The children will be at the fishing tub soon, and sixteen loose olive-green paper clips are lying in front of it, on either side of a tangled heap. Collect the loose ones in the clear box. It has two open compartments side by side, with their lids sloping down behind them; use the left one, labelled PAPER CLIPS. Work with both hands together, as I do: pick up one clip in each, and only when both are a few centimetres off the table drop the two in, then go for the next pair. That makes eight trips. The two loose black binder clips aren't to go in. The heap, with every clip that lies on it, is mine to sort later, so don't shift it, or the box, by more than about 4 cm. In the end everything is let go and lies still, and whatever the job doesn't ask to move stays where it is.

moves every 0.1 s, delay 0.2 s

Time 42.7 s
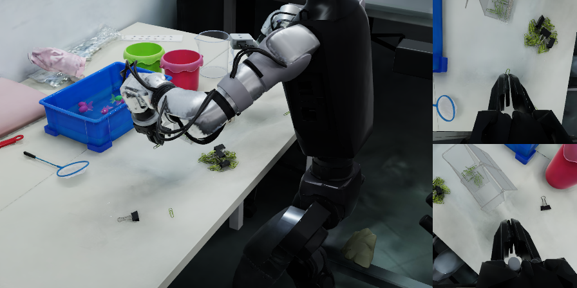C531 R515674602445581480474507596005e578637593 L473675534519590540590501455007e495630481

R447500441496468517495 L527496571511494494494
R457507450498481510495 L522502557505496497494
R467510462500491504495 L516507543501497498494
R482506480501497501495 L507506521
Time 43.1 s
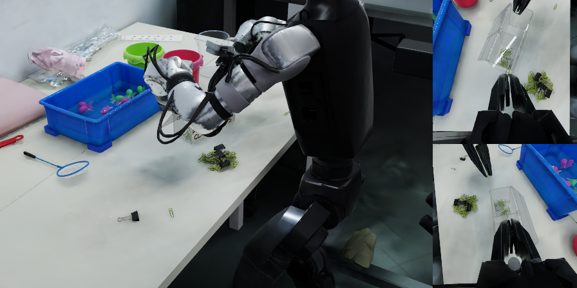C531 R496672582443565450436503577005e566640592 L484672560523579556593500462007e495635495

R491500492 L502503508
R497497500
R496495500
R496494500
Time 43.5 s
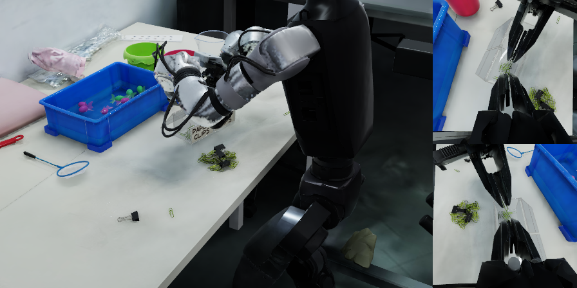C531 R490676575445565447433503574005e560642589 L487674568522579557593499464007e496637503

R496494499
R497495499
R498496499
R499497499
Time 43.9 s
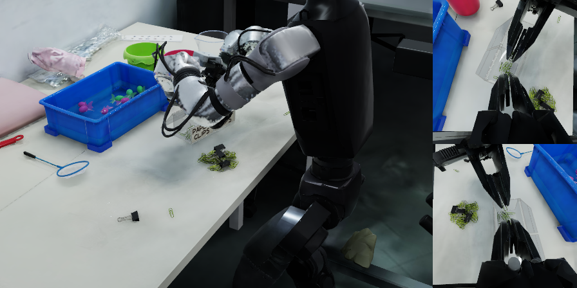C531 R490675575445565447432502574005e560642589 L487674568522579557593499464007e496637503

R499498500
hold
hold
hold
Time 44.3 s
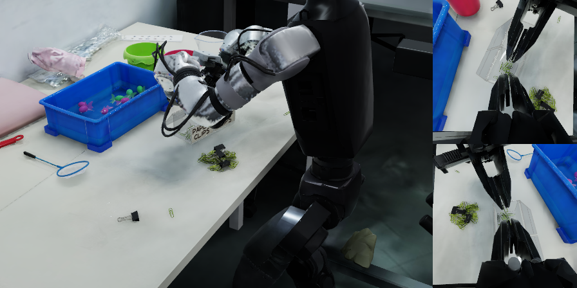C531 R489674575445564447432501573005e559642589 L487674568522579557593500464007e496637503

hold
R500500501500500500527 L500499500500500500527
R500499500500500500527 L500498500500500500527
R521493508501500499519 L498495476499498500520
R541487517502499498500 L496493452498496500500
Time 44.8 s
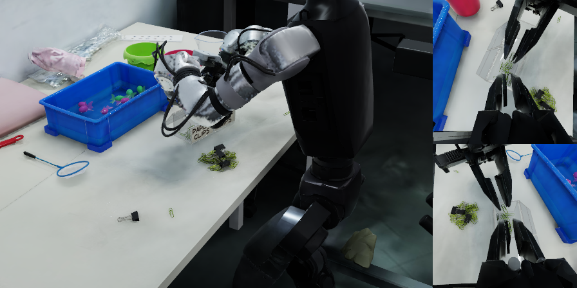C531 R489674575444564447432501573020e561642590 L487673568522579557593500464021e496637501

R562482524505498495500 L495490431496490500500
R568478523506496494500 L500486427496487499500
R570482524507495493500 L498487422494482500500
R568486523508494494500 L496489420493480501500
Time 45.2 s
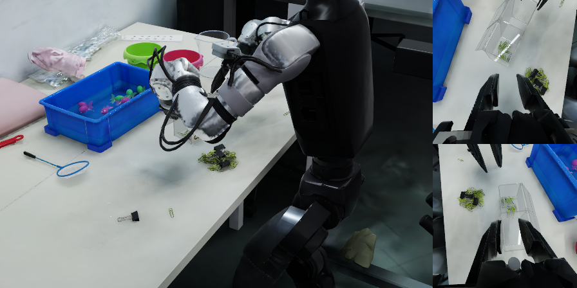C531 R505671583448570451432501573030e573638593 L484672549516583554596499473033e497636487

R564496524508494494500 L494494420493478501500
R563503526509494494500 L491498419493478501500
R555519525509495495500 L489509423494479502500
R551533526510495495500 L487517425494481504500
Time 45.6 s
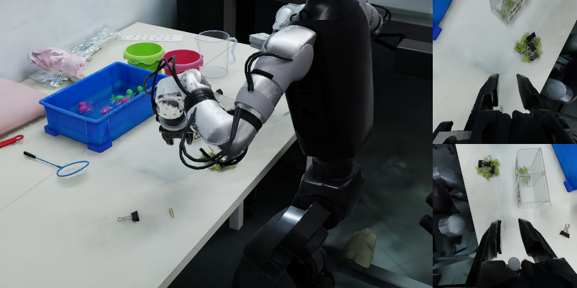C531 R531670591460579454428503569030e591629593 L484672519504589546600497498033e507632466

R536547519508496496500 L487535442496485504500
R528555512505498496500e497514495 L487549454496490504500
R517551503501499496500e492516497 L493549475497495502500
R513542499500499496500 L501544485497498499500
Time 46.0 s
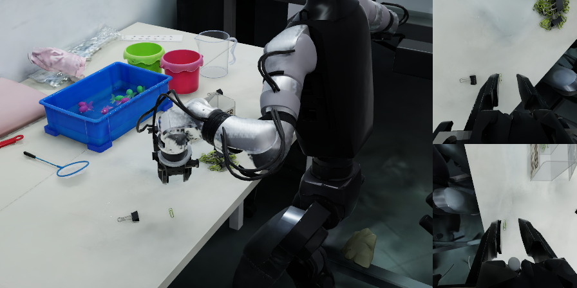C531 R545681598465585461424499565030e598628589 L481680497493591541598499519033e521630456

R510528497499500497500 L504529493498500498500
R510520497499500496500 L506521494498500498500
R509511498499500497500 L506513494498500498500
R507507498 L506508495
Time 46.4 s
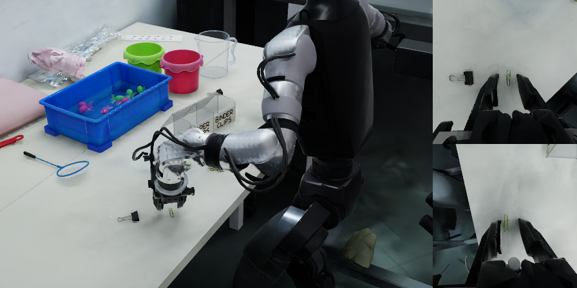C531 R547693599466586462423499564030e595633588 L479692494490591540598501522033e523635459

R508505498499501497500 L506506494498499498500
R508505498499502497500 L507506493498499497500
R508505498499502497500 L507506493498499497500
R508505498499502497500 L507506493498499498500
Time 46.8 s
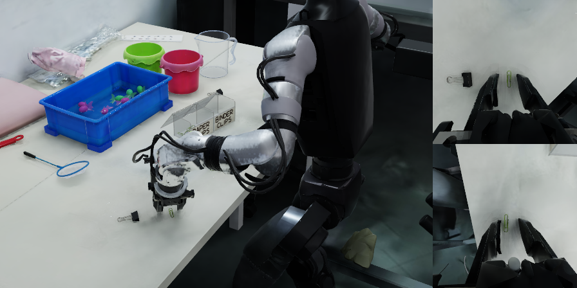C531 R547694599466586461423498564030e594634588 L479693494490591540598501521033e523635459

R508505498499502497500 L506506494498499498500
R508505497499502497500 L506506494498499498500
R508505497499501497469 L506505494498498497467
R508505497499501497469 L507505493498498497467
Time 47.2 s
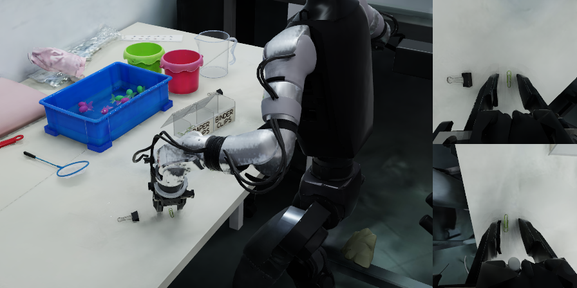C531 R547694599466586461423498564030e594634588 L479693494490591540598502520033e523635459

R508505498499501497483 L504505493497498498481
R508505498499502497495 L504504493498498499500
R508505498499502497495 L503504493498498499500
R508504498499502498495 L503503494498498499500
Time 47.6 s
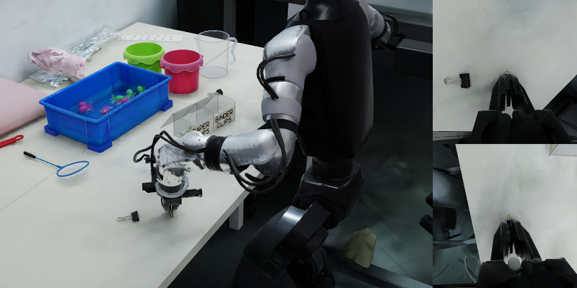C531 R547694599466586461423499564005e594633588 L479693494491591541598500520005e523635459

R505485497498502498495 L503483498
R502466497498502498495 L504464502
R484450491495503501495 L506450529503507499496
R465445486493504506495 L506447555508514499496
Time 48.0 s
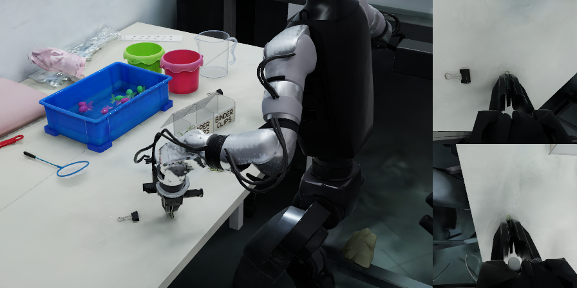C531 R548691599467586462423499564005e595632589 L480691492491592537598501522005e522634459

R453455479490505507495 L511460570509519498496
R449465477489506507495 L516473574509521496496
R448480474488506506495 L518486574508523495496
R450491472487506505495 L519493573508524494496
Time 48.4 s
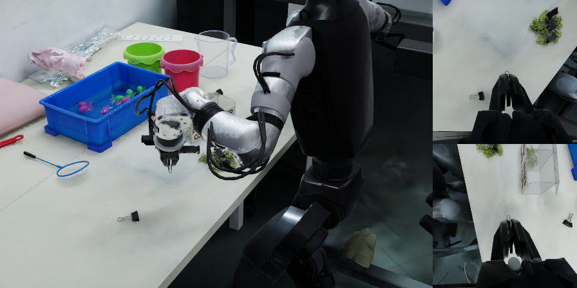C531 R531671594457579457426496567005e592629592 L479672515496588548600503503005e512632464

R449500473488505504495 L518501573507523494496
R449505474489505503495 L516504573506522496496
R447513474491505501495 L514509574504518497496
R445519475493504500495 L511512573502513499496
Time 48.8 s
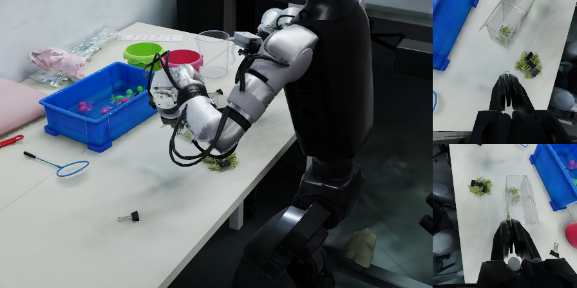C531 R512667585447569450429497570005e580635594 L484669540512581557598500478005e501635478

R454524480497503498495 L508514560500507499496
R466525485499501496495 L504514546498503500496
R484519493501501496495 L501510524
R495511497 L500504510
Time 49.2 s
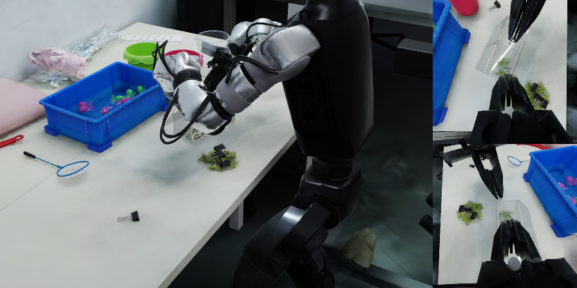C531 R491671576443563446432501573005e563641591 L488672566523579557593499464005e496637499

R502506500 L498499502
R502504499 L500496503
R501503499 L501496503
R501503499 L501495503
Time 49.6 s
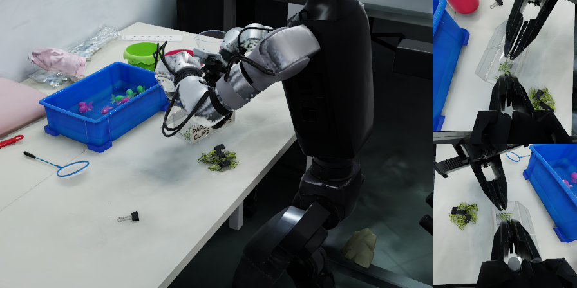C531 R489673576444564447432501574005e560642590 L487674568522580556594498465005e496637503

R501503499 L501496503
L501497502
L501498501
hold
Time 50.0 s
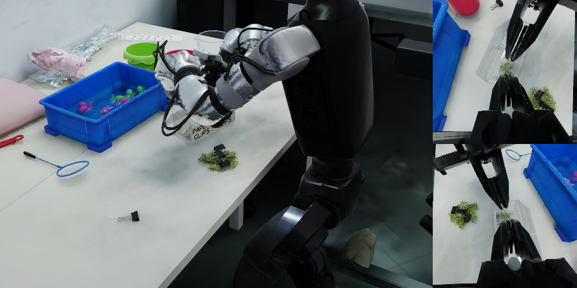C531 R490674576444564447432502574005e560642590 L487674568522580556593499464005e496637503

hold
hold
hold
R501499500500500500540 L500500500500500500540
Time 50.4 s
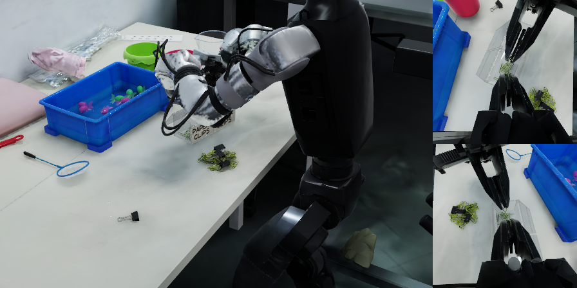C531 R490674575444564447432502573005e560642590 L487673569522580556593500464005e496636503

R501499500500500500540 L500499500500500500540
R511492510497500503540 L494493486504500499540
R522487521495500506540 L489487471507500497540
R530480531492500510532 L484482460512500495533
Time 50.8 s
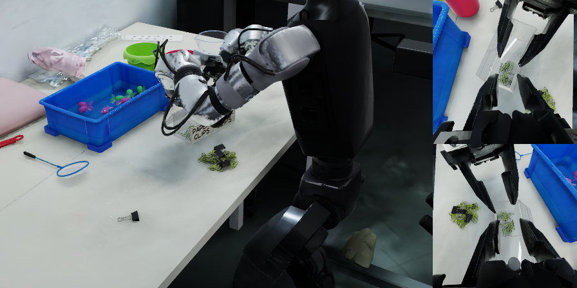C531 R490674576445564447432502573041e561642590 L487673568522580556593500464041e496637502

R531475532490499513517 L486479461515501494518
R527477530491500512500 L486479466514501496505
R523480527493501510500 L488480471512501497500
R513486516496501507500 L493486484508501498500
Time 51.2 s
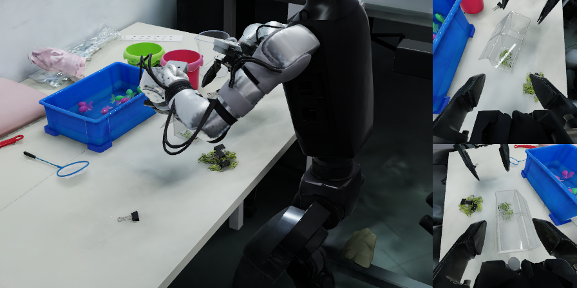C531 R501671585440555442432503573079e571640592 L482670554525573564594499465079e497637489

R506491509499500504500 L497492493505500498500
R501495503 L499497499
R500497503
R500497503
